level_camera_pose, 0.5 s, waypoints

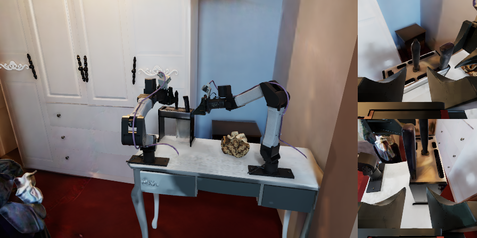R 96 455 1342, -95 16 27, 28 5 96, 44. L -39 389 1364, 65 7 76, 76 5 -65, 44. Camera 674, 0 35 94, 100 0 0
R524614586405516527528505596044 L490597591565507576576505435044

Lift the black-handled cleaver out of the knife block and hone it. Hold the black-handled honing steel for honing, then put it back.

R522610587405513528528502596043 L490597591565506576576505435044
